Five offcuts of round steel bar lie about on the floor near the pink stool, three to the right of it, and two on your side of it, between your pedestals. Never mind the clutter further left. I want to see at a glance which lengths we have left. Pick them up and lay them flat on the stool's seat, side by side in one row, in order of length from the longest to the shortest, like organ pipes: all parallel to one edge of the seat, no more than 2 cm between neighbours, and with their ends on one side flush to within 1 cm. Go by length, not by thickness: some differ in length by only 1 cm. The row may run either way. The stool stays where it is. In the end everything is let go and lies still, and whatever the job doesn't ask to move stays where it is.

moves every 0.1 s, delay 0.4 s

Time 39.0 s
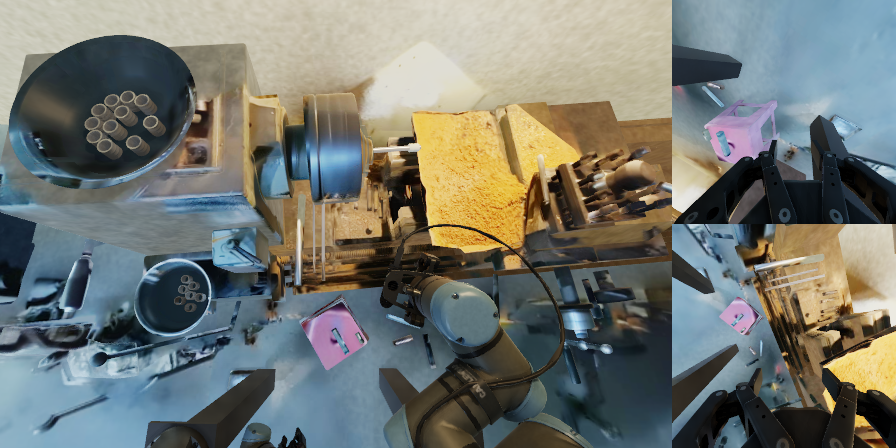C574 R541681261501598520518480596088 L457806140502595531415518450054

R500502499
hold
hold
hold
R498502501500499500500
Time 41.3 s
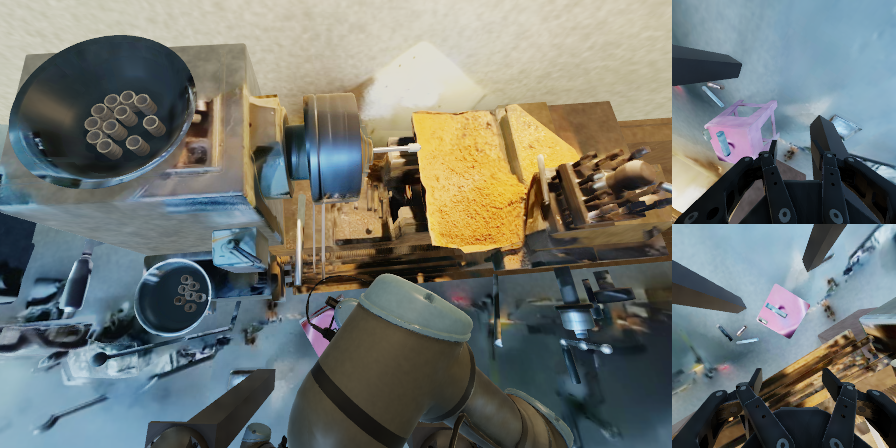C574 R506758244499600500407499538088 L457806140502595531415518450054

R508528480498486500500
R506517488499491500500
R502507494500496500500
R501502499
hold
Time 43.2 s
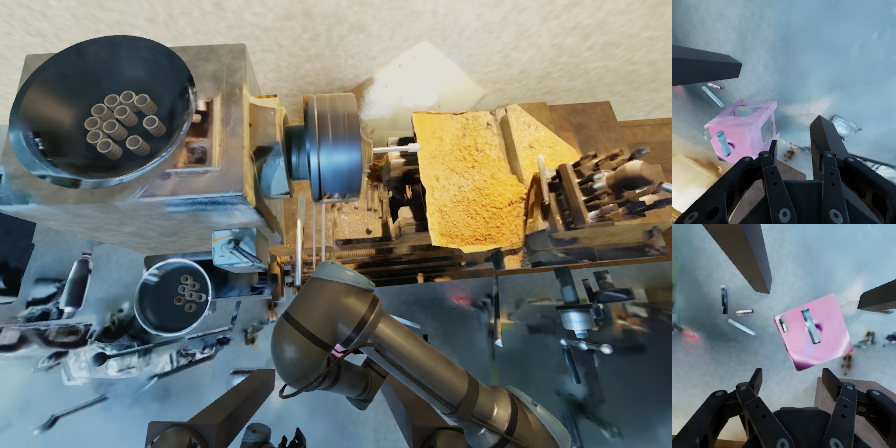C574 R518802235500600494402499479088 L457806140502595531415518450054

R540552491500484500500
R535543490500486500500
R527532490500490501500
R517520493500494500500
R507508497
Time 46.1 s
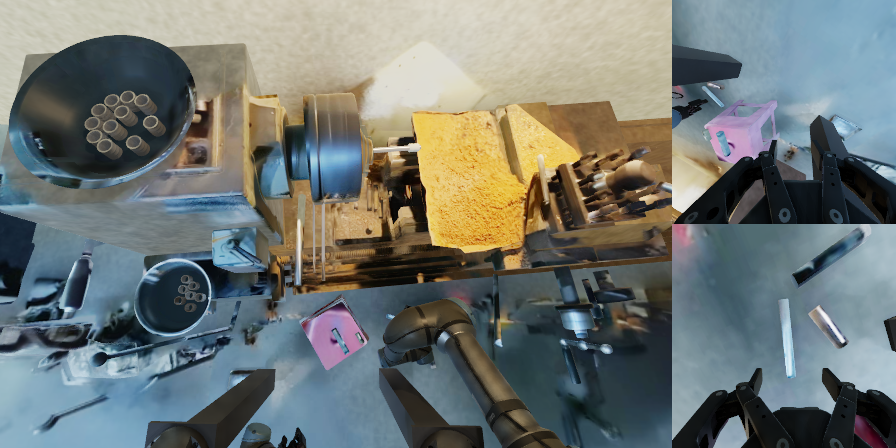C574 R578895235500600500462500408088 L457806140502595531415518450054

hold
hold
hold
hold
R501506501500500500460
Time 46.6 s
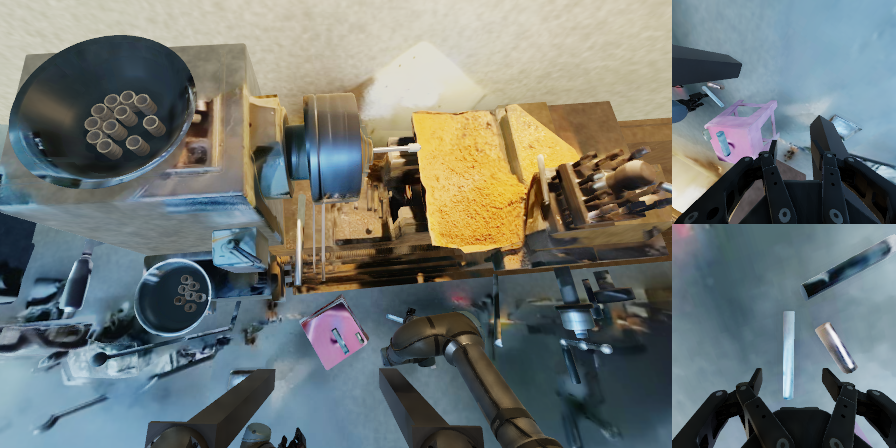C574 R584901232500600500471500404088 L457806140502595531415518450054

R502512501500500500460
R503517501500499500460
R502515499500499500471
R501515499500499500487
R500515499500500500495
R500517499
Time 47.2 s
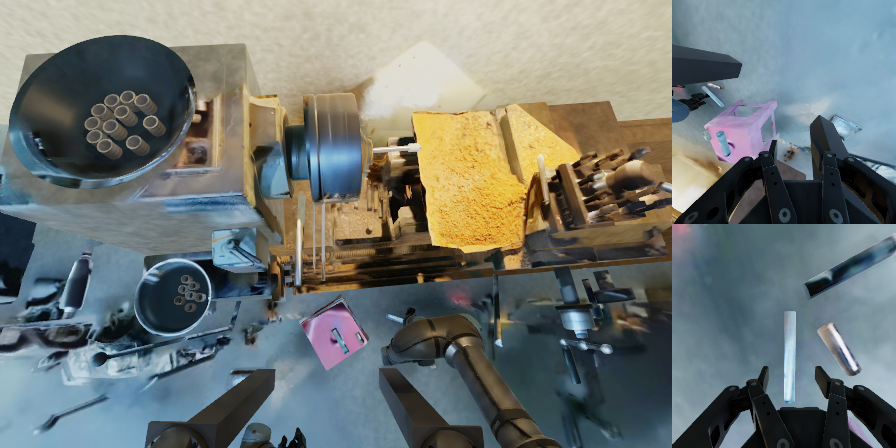C574 R584904233500600500471500404063 L457806140502595531415518450054

R500516499
R500511498
R500508499
R500508499
R500508499
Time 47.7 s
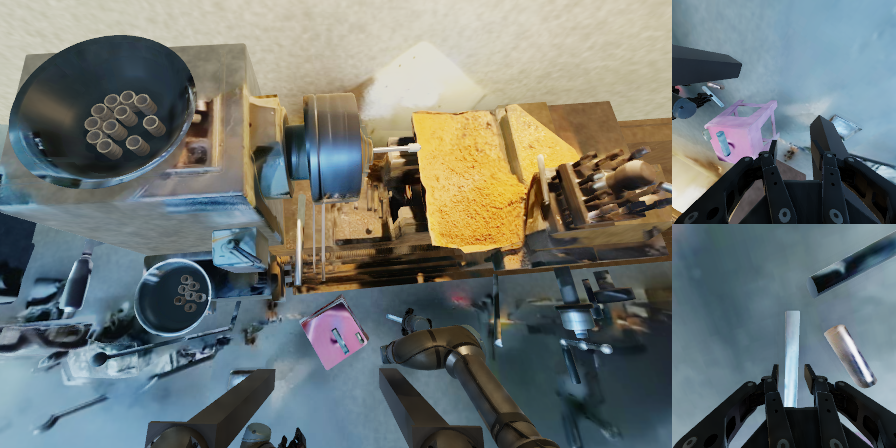C574 R585912233500600500471500404042 L457806140502595531415518450054

R500506498
R500502499500500500487
R500500499500500500487
R500498499499500500460
R500497502500500500470
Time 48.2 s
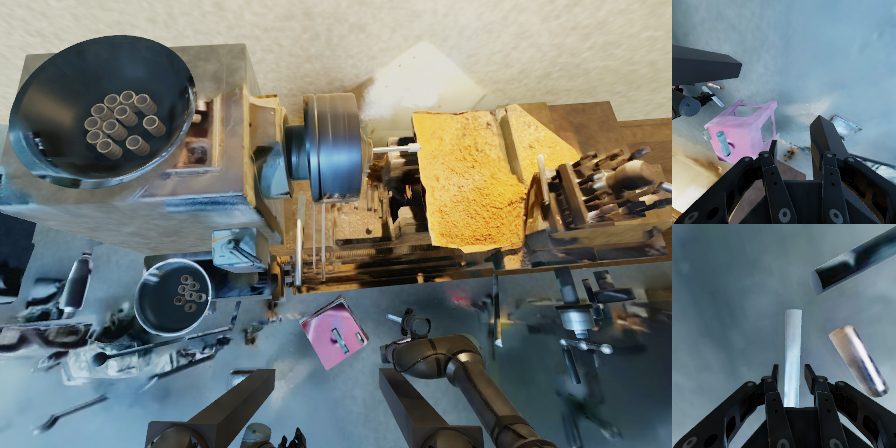C574 R585915233500600500471500404042 L457806140502595531415518450054

R500496503500500500471
R500496502500500500478
R500491502500500500478
R500487502501500500478
R500483502
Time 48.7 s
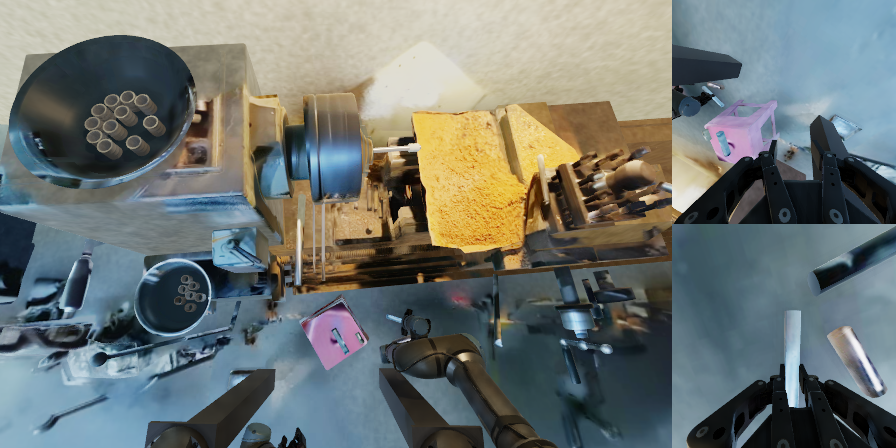C574 R585914232500600500471500404022 L457806140502595531415518450054

R499483503
R499483503
R499489503
R500494503
R500499503
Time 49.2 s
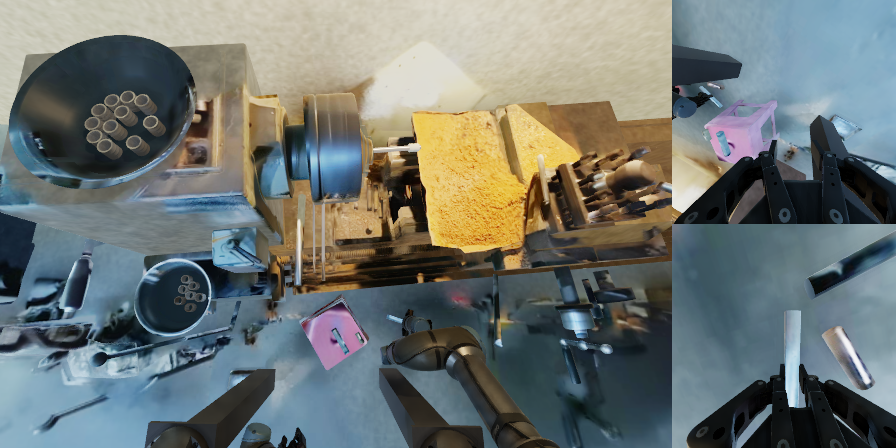C574 R585910232500600500471500404023 L457806140502595531415518450054

R500499502
R500500502
hold
hold
hold
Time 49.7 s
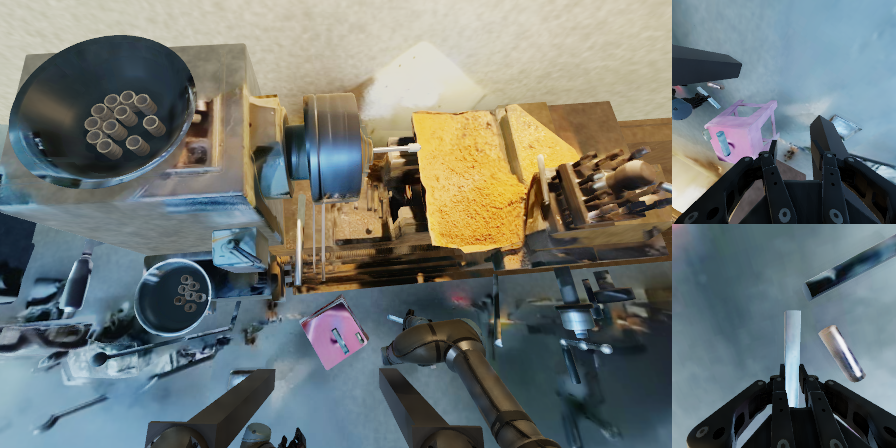C574 R585906232500600500471500404023 L457806140502595531415518450054

hold
R498498501
R493493504500502500490
R485485507500504500490
R478476512500505500490
R471467512500506500490
R465459513500508500490
R459450511500509500490
R456443508500509500490
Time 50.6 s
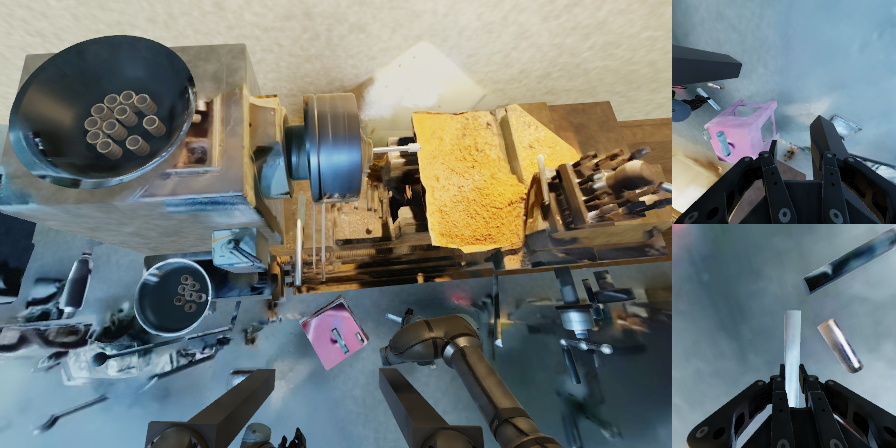C574 R582903233500600500468500405023 L457806140502595531415518450054

R454436504500509500490
R454432501501510500490
R455428497501511500490
R457427494501510501490
R461427491500509501490
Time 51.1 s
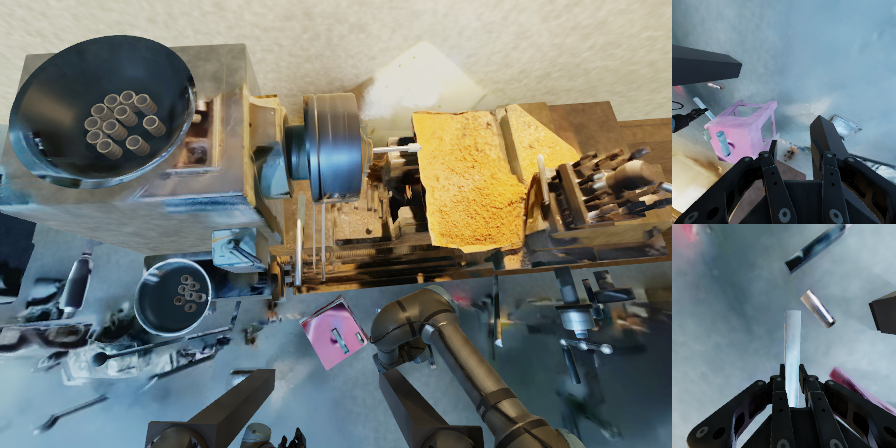C574 R563879237500600499455500411023 L457806140502595531415518450054

R466431489500508501490
R471437488500508500490
R477447489501506500490
R483460492501505500490
R490475495
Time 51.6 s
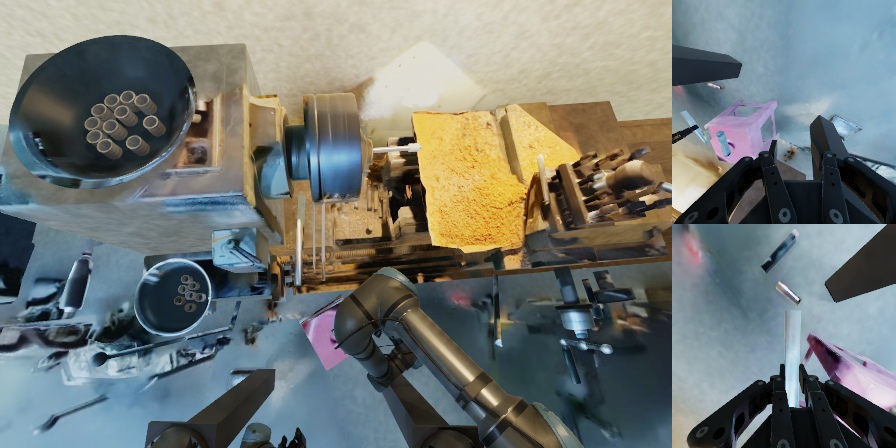C574 R544846233500600500442500419023 L457806140502595531415518450054

R495489498
R498497500
hold
hold
hold
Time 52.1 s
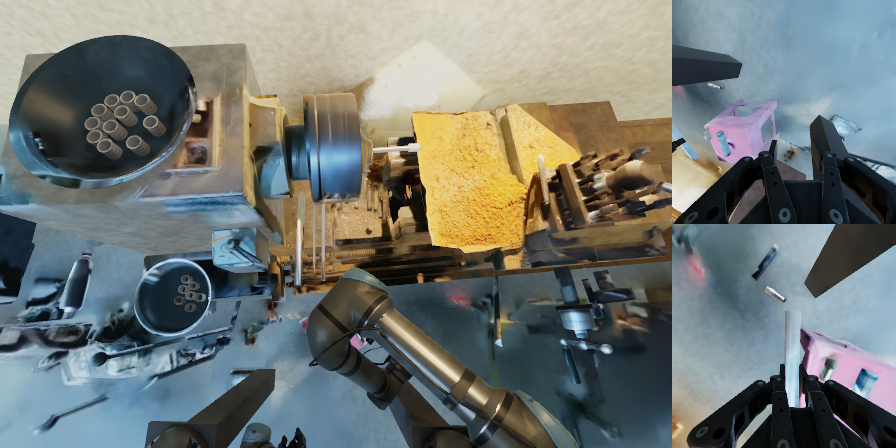C574 R538830230500600501437500423023 L457806140502595531415518450054

R496500501
R488500501500502500490
R475500501500504500490
R462499501500506500490
R451499499500507501490
R443498496500508501490
R436498490499509500490
R432497485499510500490
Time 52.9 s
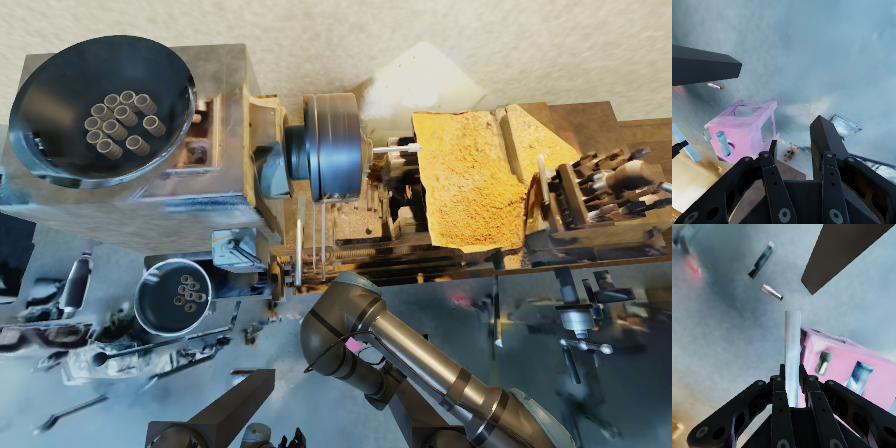C574 R530830230500600500433500425022 L457806140502595531415518450054

R432496479500510500490
R435495474500510500490
R439495471500509500490
R445495471500508500490
R455495473500507500490
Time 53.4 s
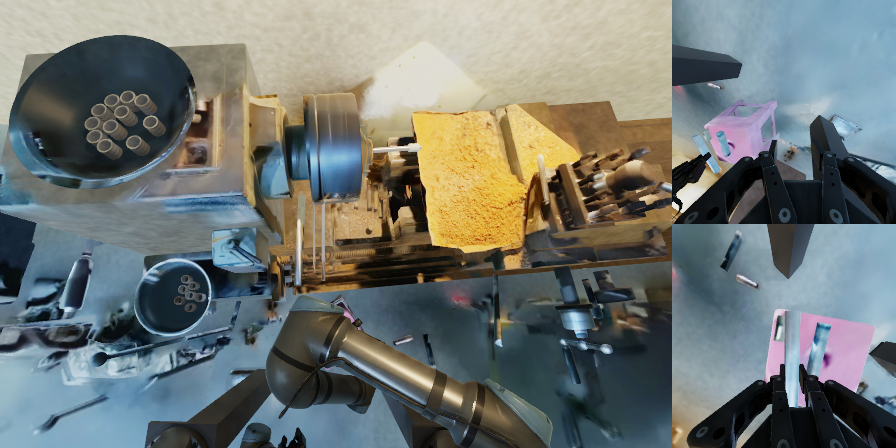C574 R505829225500600500424500435022 L457806140502595531415518450054

R466495478500505500490
R479496485500503500490
R490498493
R497499498
hold
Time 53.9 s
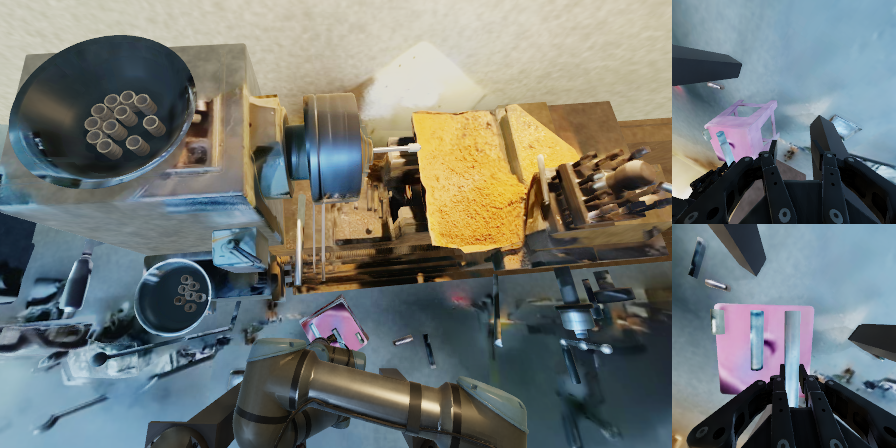C574 R479827212501600500416500446023 L457806140502595531415518450054

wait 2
R500506500
R501512500
R503517500
R504513500
R503513500
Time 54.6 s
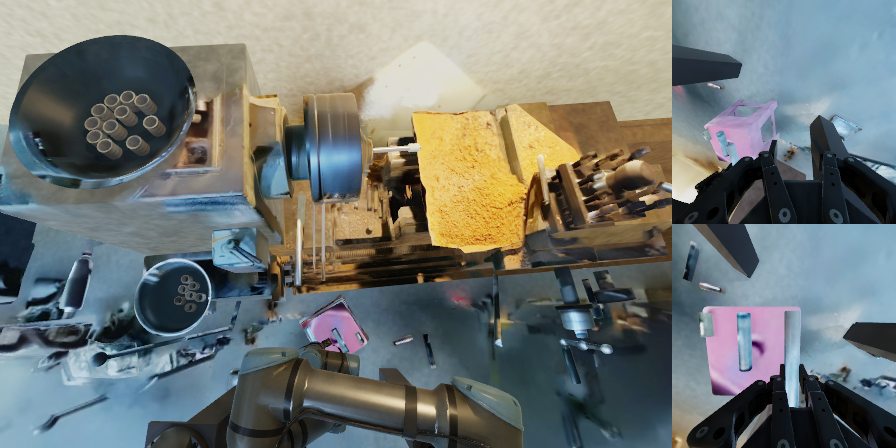C574 R477826210500600500415500447023 L457806140502595531415518450054

R502514500
R502517500
R502515500
R502512500
R502509500
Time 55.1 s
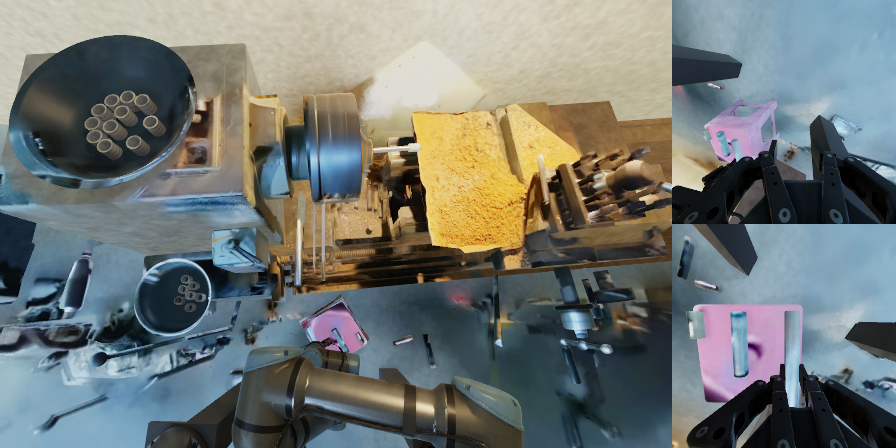C574 R477833210500600500415500447023 L457806140502595531415518450054

R502507500
R503506500
R503504500
R503502500
R502501500500500500532
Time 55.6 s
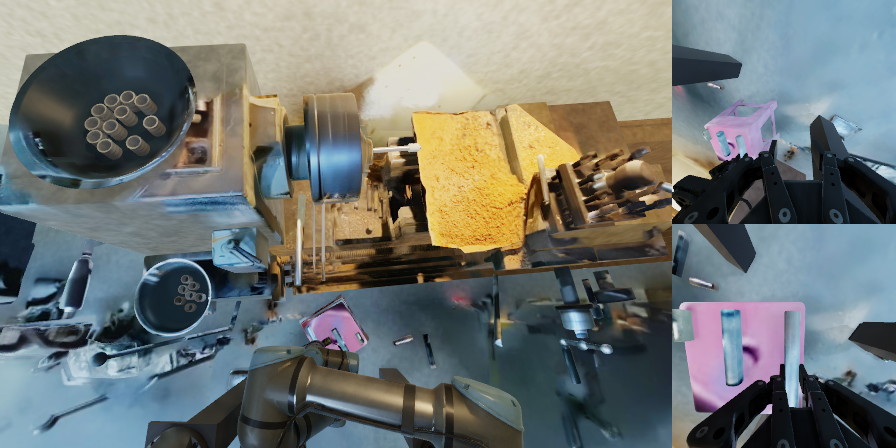C574 R477837210500600500415500447023 L457806140502595531415518450054

R502501500500500500532
R502500499500500500532
R502500499500500500523
R503495499500500500510
R502490500
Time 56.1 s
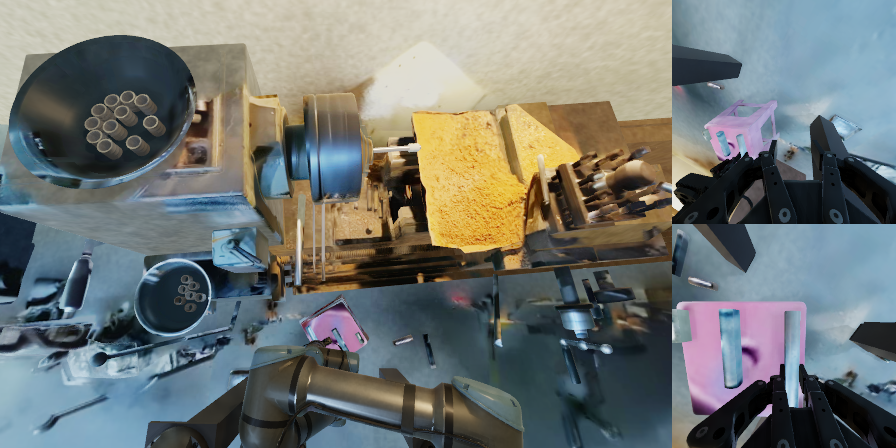C574 R477838210500600500415500447030 L457806140502595531415518450054

R502485500
R500484500
R500483500
R500483500
R500483500
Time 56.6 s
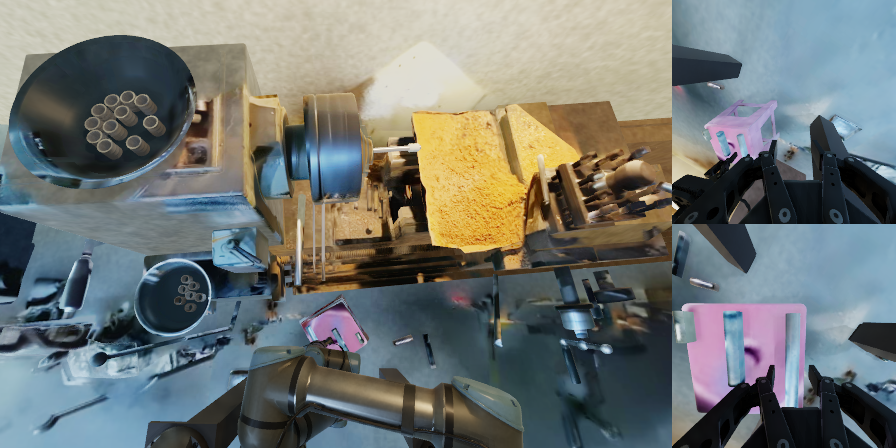C574 R477836210500600500415500447054 L457806140502595531415518450054

R500484500
R500484500
R500486500
R500491500
R500497500
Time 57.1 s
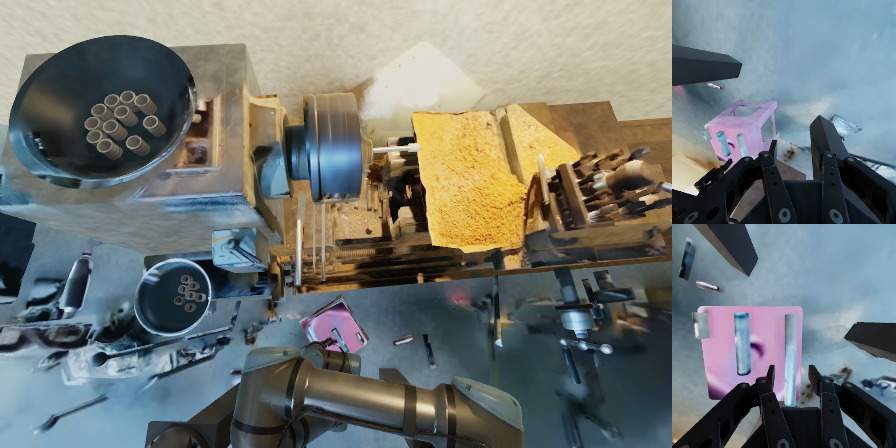C574 R477828210500600500415500447054 L457806140502595531415518450054

hold
hold
hold
R507502504500503500500
R525506515499511500500
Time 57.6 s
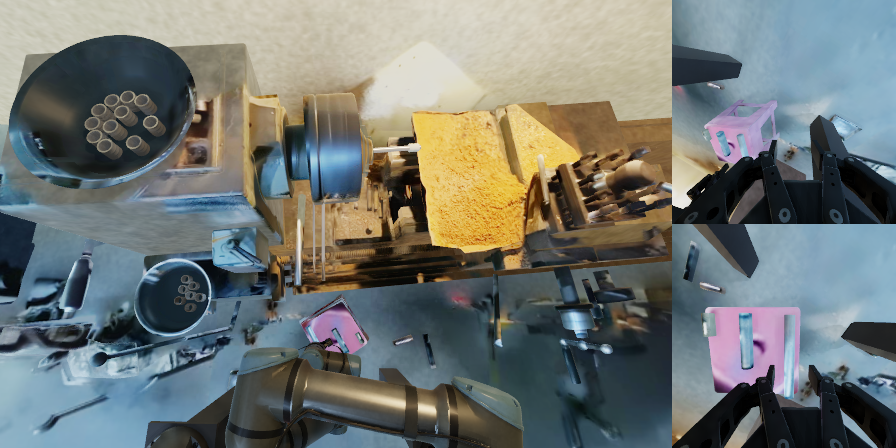C574 R477824210500600500415500447054 L457806140502595531415518450054

R551512527497522500500
R576516533495532500500
R591517530494539501500
R598516521495542502500
R596514509495541502500
R585511499495537502500
R567508493495530501500
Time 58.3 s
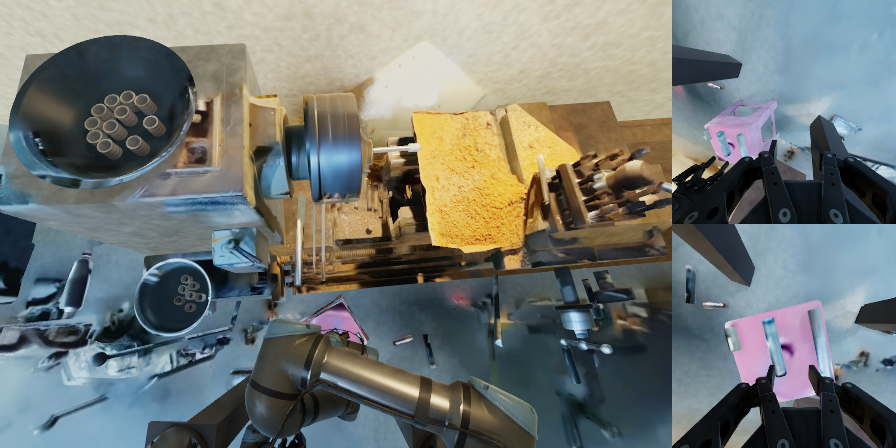C574 R500829221498600495402497480054 L457806140502595531415518450054

R542505492497519501500
R519502494499508500500
R505501497
R502500498
R502501498
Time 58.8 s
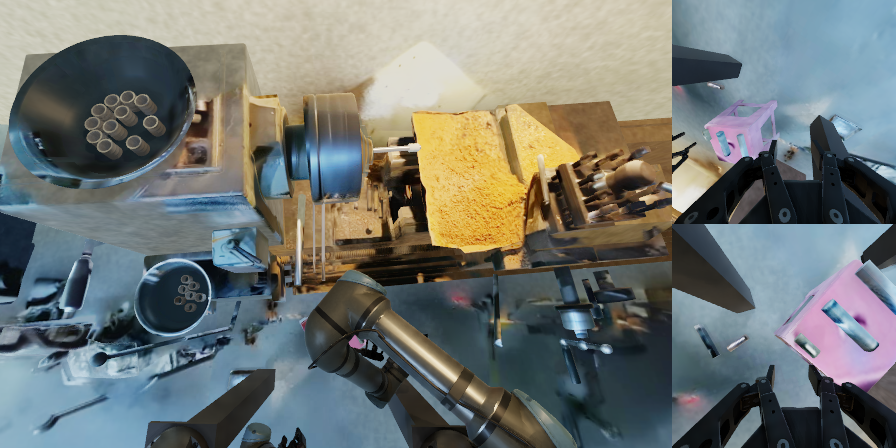C574 R535833223491599492406495534054 L457806140502595531415518450054

R502501498
R502501498
hold
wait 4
R502504501500502500500
R509515503499505500500
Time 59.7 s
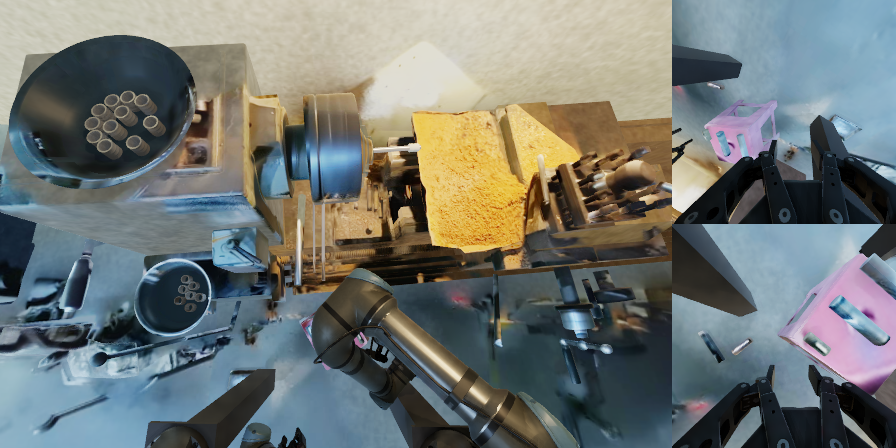C574 R536834222491599492407494536054 L457806140502595531415518450054

R520532506498511500500
R531548507498516500500
R540560506497520499500
R548568502497523499500
R553572497496526500500
R555573490497527501500
R554571485496528501500
R551566479496527501500
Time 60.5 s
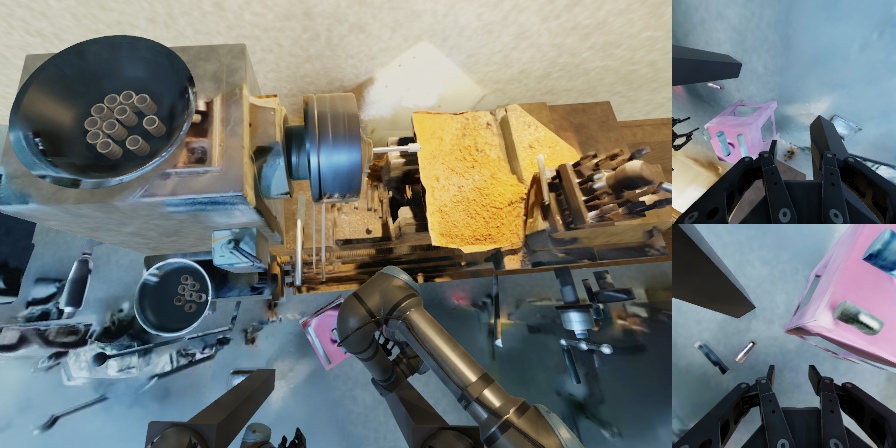C574 R551856225490599491419497558054 L457806140502595531415518450054

R546559475496526501500
R539550473497522501500
R531540475498519501500
R522529479498514501500
R513518486499509500500
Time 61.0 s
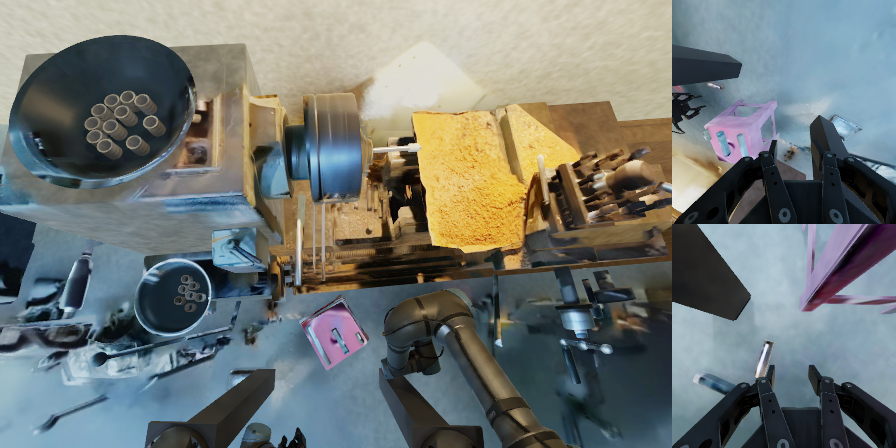C574 R575887218484598491451500587054 L457806140502595531415518450054

R505508494499504500500
R501502499
hold
hold
hold
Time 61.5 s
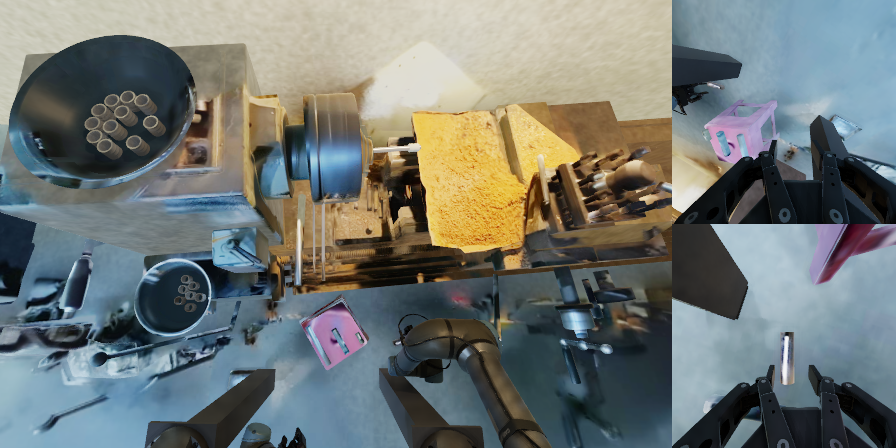C574 R584900210482598492470502595054 L457806140502595531415518450054

R501505500501499500500
R501511499501498500500
R502516497500497500500
R501515496499497500500
R501515496
R500516497
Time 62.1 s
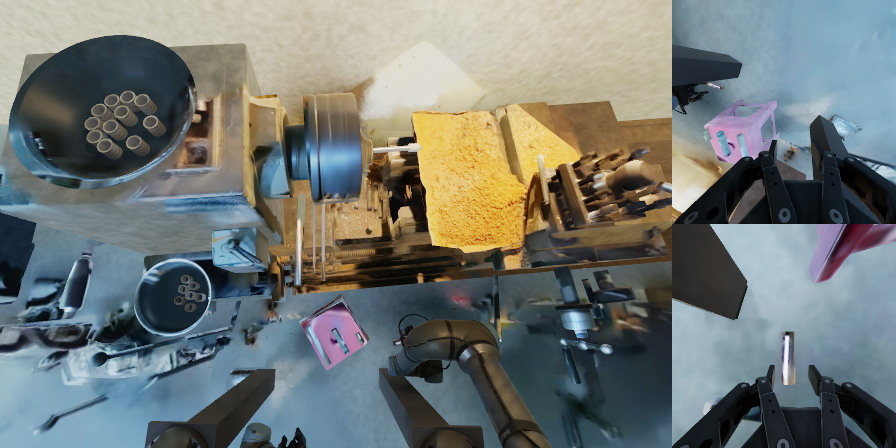C574 R584901210482598492469502595054 L457806140502595531415518450054

R500517498
R500516498
R500511498
R500509498
R501508498
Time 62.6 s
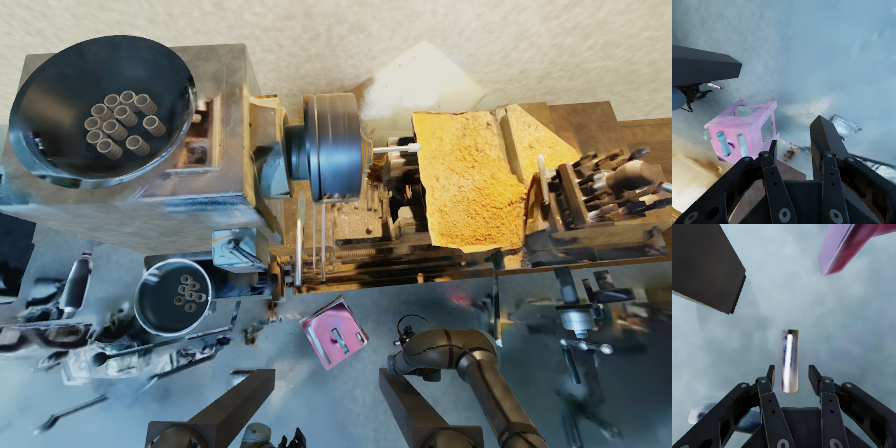C574 R585909210482598491467502594054 L457806140502595531415518450054

R501508498
R500506498
R500502498500500500484
R500500498500500500484
R500498498500500500460
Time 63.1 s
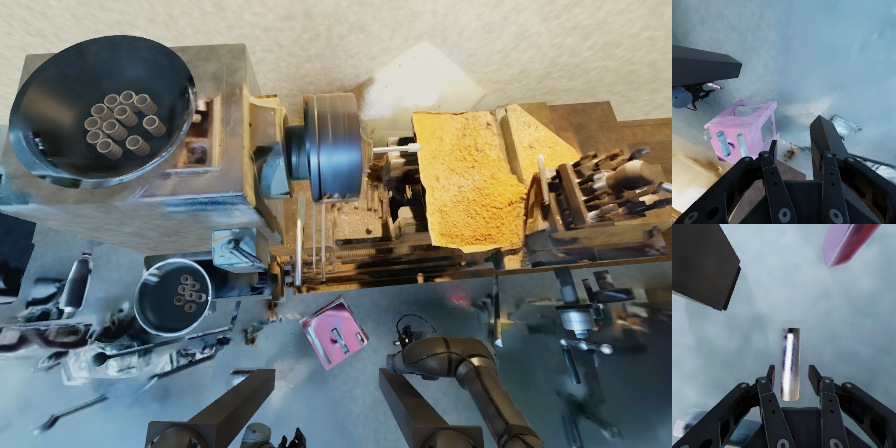C574 R585913210482598491467502594054 L457806140502595531415518450054

R500497500500500500461
R500497501500500500463
R500497501500500500470
R500492501500500500470
R500486501500500500470
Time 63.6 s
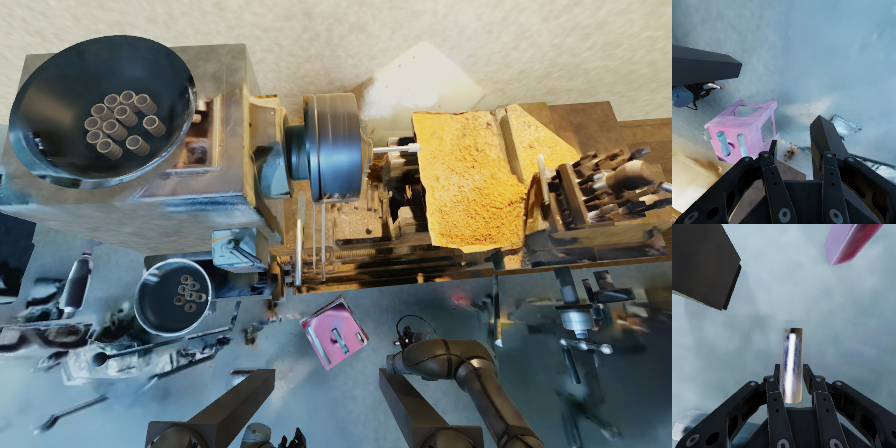C574 R585913209482598491467502594031 L457806140502595531415518450054

R500483502
R500483502
R500484501
R500489501
R500495501
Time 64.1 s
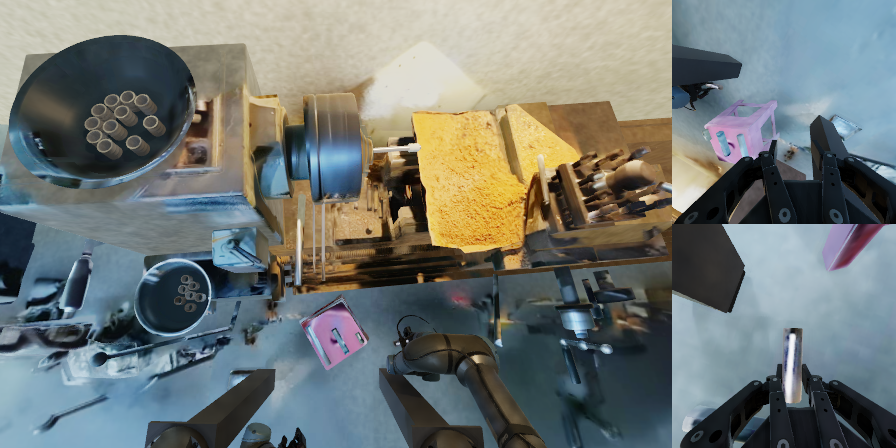C574 R585909209482598491467502594031 L457806140502595531415518450054

hold
hold
hold
hold
hold
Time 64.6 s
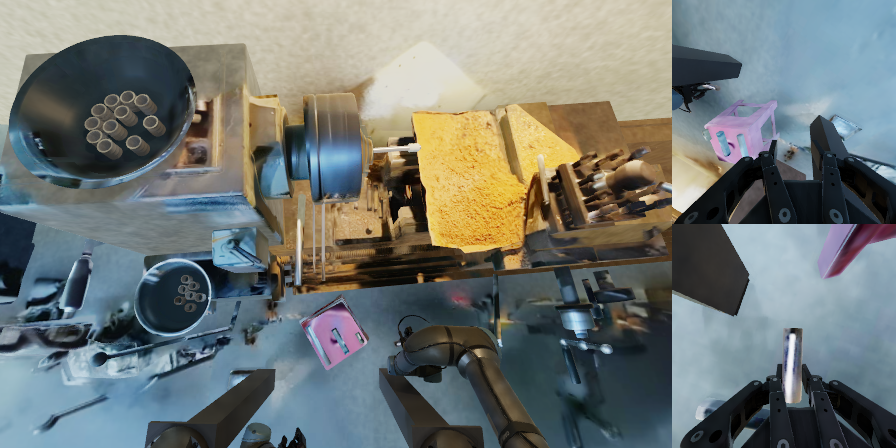C574 R585905209482598491467503594031 L457806140502595531415518450054

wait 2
R499498502500499500490
R496491506501495500490
R491481511501490500490
R486470516500485499490
R481460520500482499490
R476449521500479499490
R472441520501476499490
R468433518501474499490
R467427515501473499490
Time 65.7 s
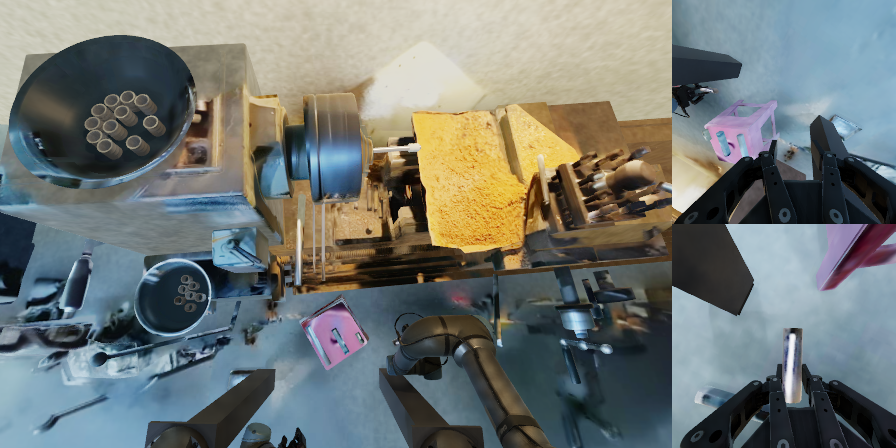C574 R580895214484598489451502587031 L457806140502595531415518450054

R467423511501474499490
R468423506501475499490
R471426502501477499490
R475432499500479499490
R480441498500482499490
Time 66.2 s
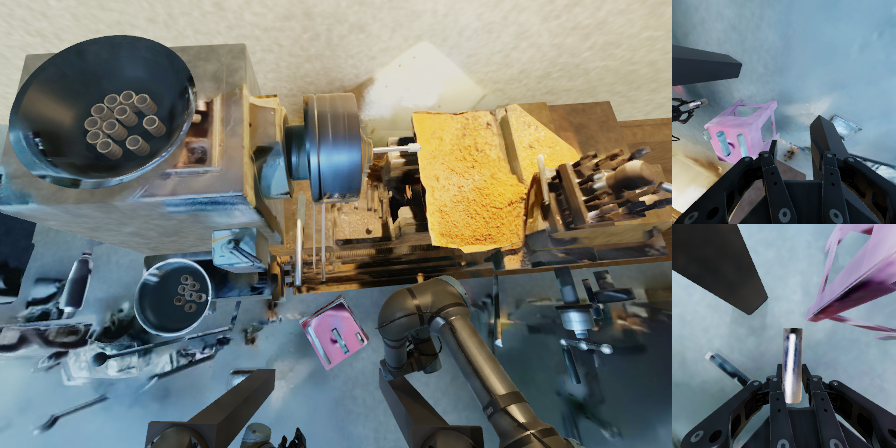C574 R566864221491598485421502561031 L457806140502595531415518450054

R485455498500486500490
R491472498500492500490
R497488499500497500490
R499497500
hold
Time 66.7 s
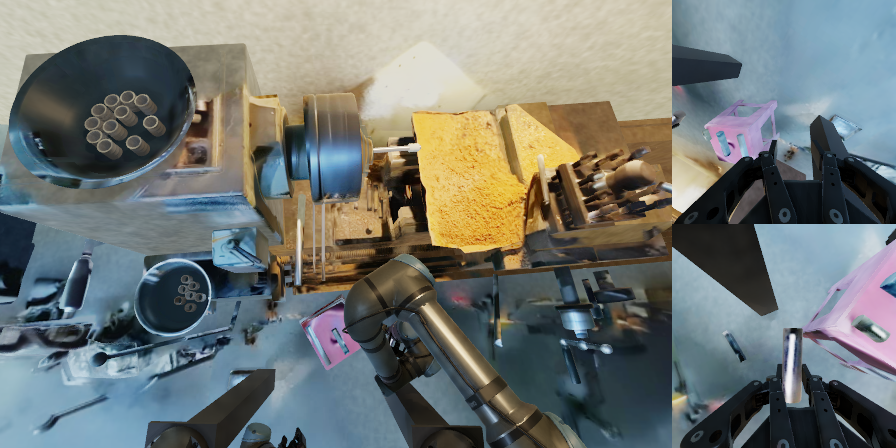C574 R556836221497599483407503535031 L457806140502595531415518450054

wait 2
R492500503500494500490
R468498511500480500490
R435495517499462501490
R409491516498449501490
R399488505497445501490
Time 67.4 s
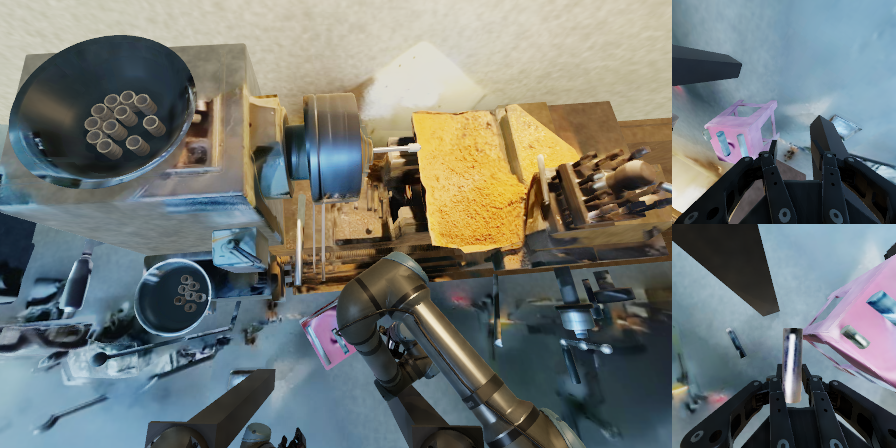C574 R554831221498599483405503530031 L457806140502595531415518450054

R408487494498451500490
R435490490499467500490
R470495493500485500490
R493499498500496500490
hold
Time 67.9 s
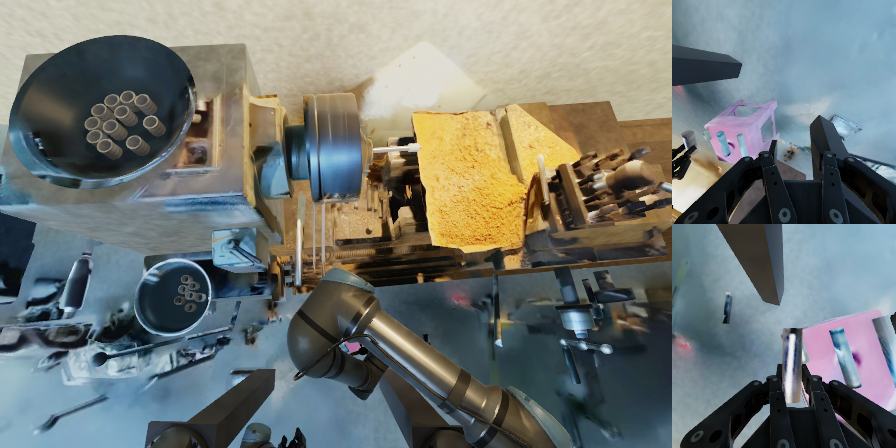C574 R521828225509598483406502466031 L457806140502595531415518450054

hold
hold
hold
R500506500
R499512499
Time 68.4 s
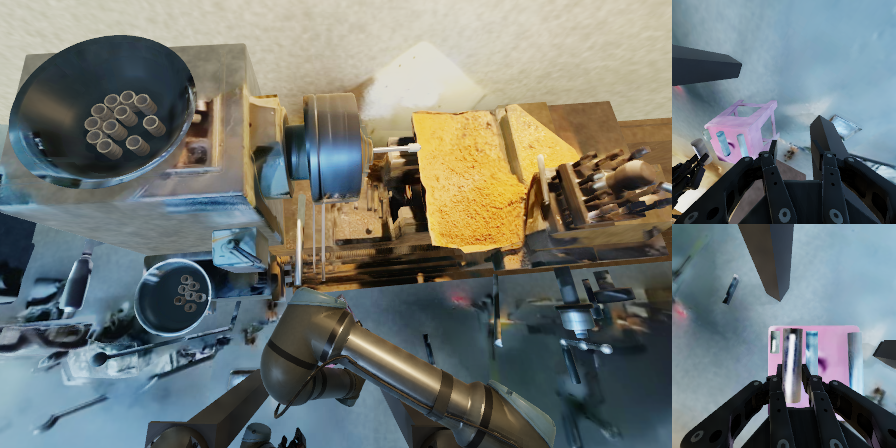C574 R509826223512598484415502447031 L457806140502595531415518450054

R499517498
R501512498
R501512499
R501513499
R501518499
R502515499
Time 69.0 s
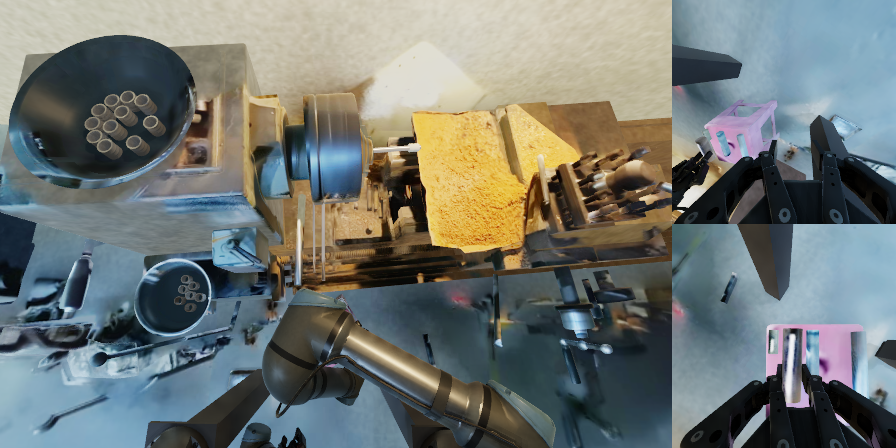C574 R509830222512598484415502447031 L457806140502595531415518450054

R501512499
R501508499
R501507499
R501505499
R501503499
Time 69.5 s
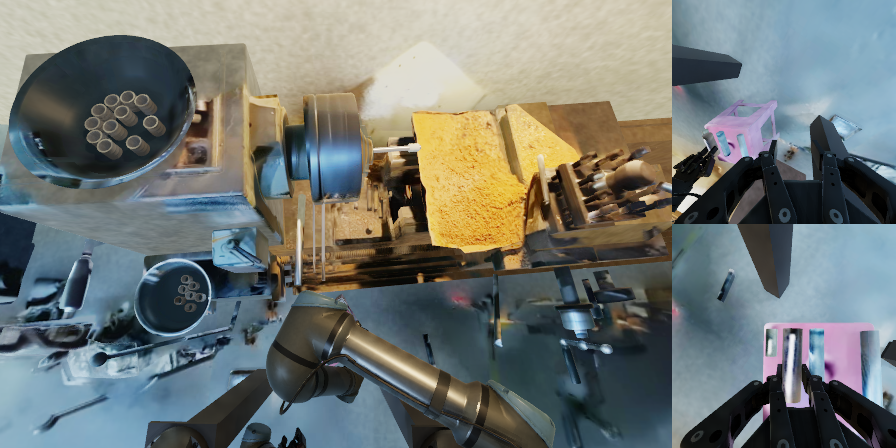C574 R509836222512598484415502447031 L457806140502595531415518450054

R501502499
R501501499500500500514
R501501499500500500506
R501500499500500500506
hold
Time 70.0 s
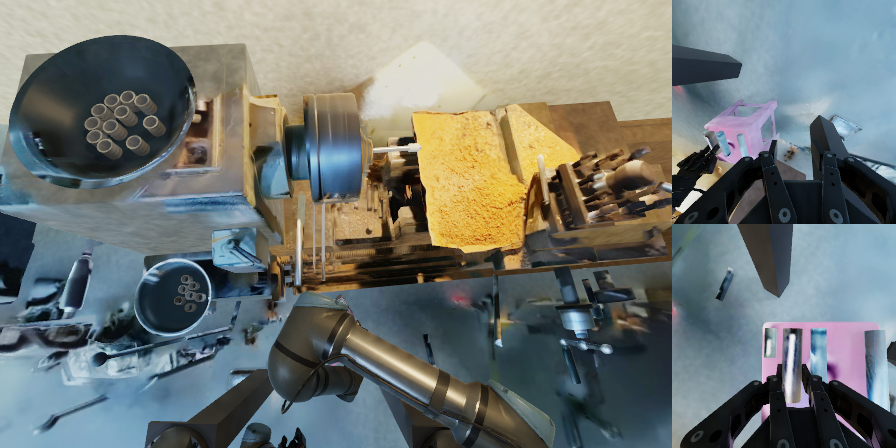C574 R509838222512598484415502447031 L457806140502595531415518450054

R502495499
R501489500
R500484500
R499484501
R499484500
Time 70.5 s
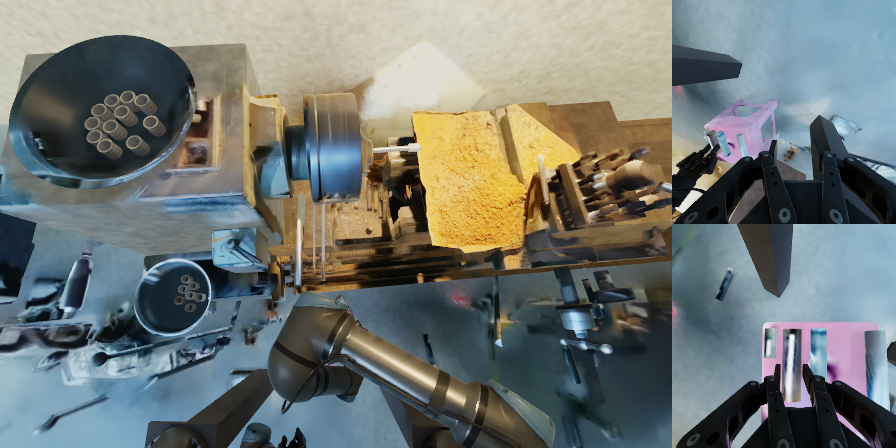C574 R509837222512598484416502447036 L457806140502595531415518450054

R499484500
R499483500
R500483500
R499489500
R499493500
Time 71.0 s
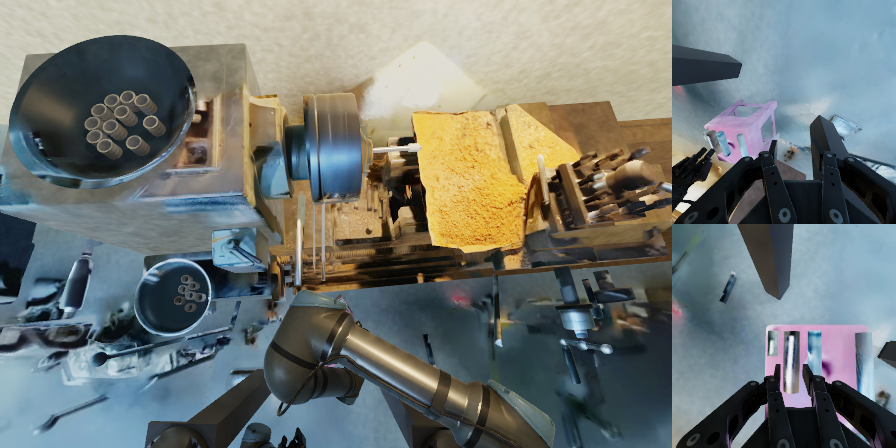C574 R509830222513598484416502447036 L457806140502595531415518450054

R499494501
R500492501500501500517
R500493500500501500518
R500496500500500500517
R499499500500500500505
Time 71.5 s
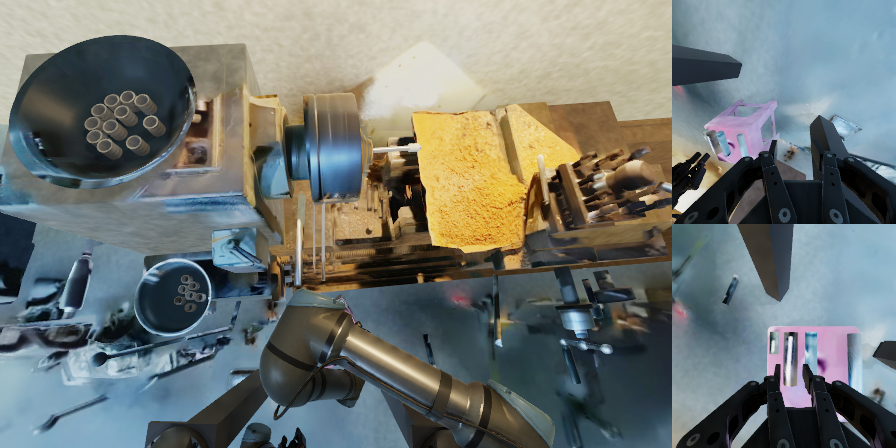C574 R509825222512598484416502447036 L457806140502595531415518450054

hold
hold
hold
hold
R506503504500500501500
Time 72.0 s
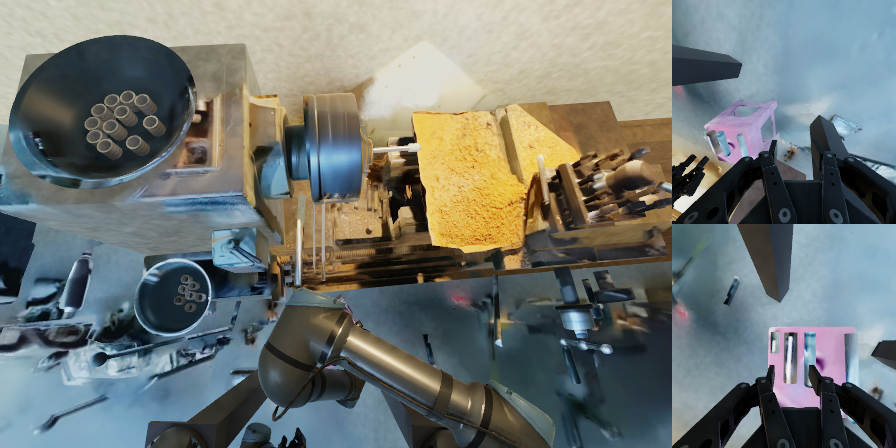C574 R509824222513598484415502447054 L457806140502595531415518450054

R522512515501501504500
R545523527504503507500
R569532532507504508500
R585534529509505508500
R592533519510505506500
R588528507510505505500
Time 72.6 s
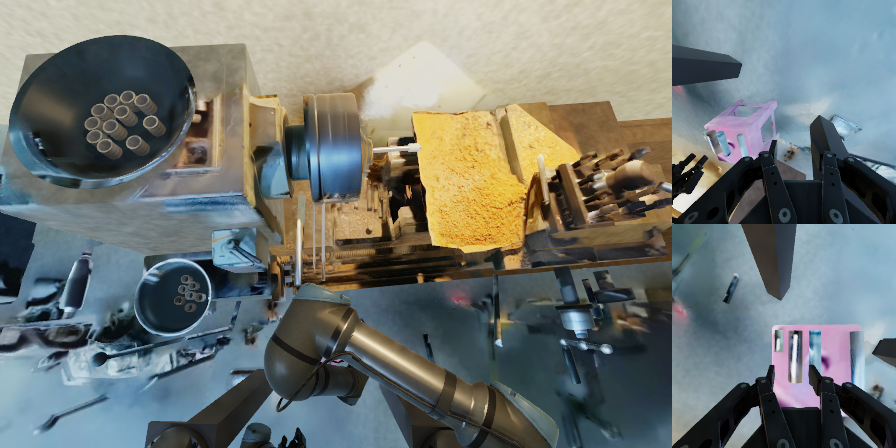C574 R513826226509598485415500448054 L457806140502595531415518450054

R573522497509504502500
R549513493506503501500
R522506495
R506502498
R501501499
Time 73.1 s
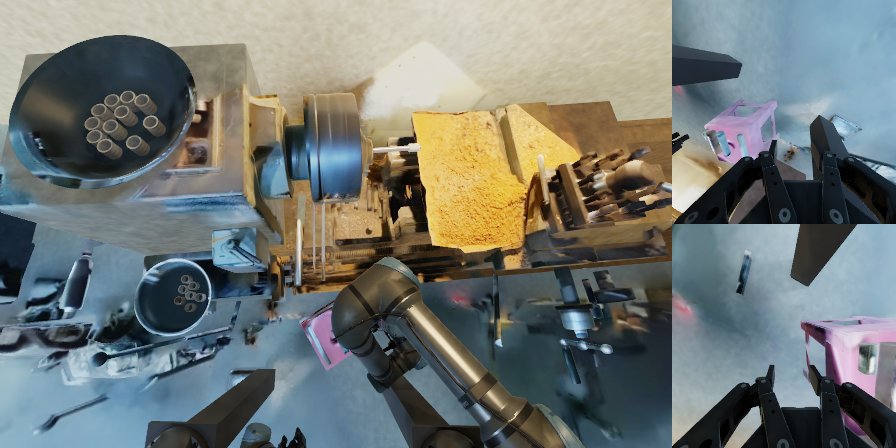C574 R553841236497600501411498455054 L457806140502595531415518450054

hold
R501500498
R501500498
R501500498
R501500498
R501500498
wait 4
R501504501
R504513502500500501500
R508526505501501502500
R512538506502501503500
R515548507503502504500
R519556507503502504500
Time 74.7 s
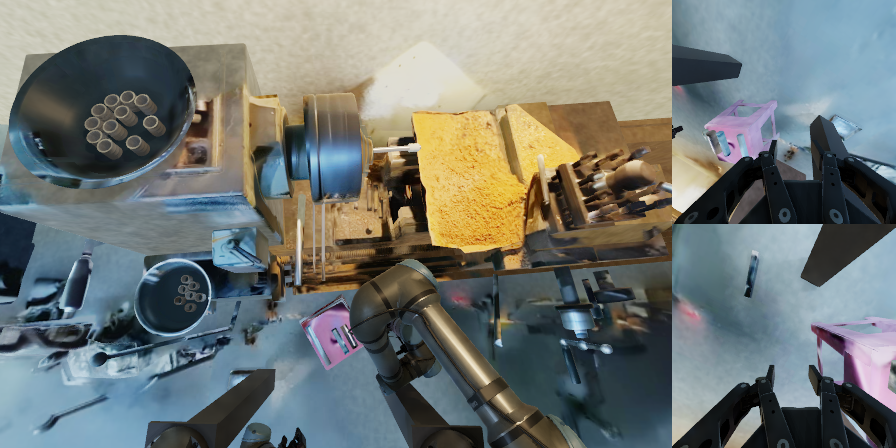C574 R559844235497600504410499456054 L457806140502595531415518450054

R523560507504503504500
R527561505505503504500
R530560502506503504500
R531557499506503503500
R531553497506503503500
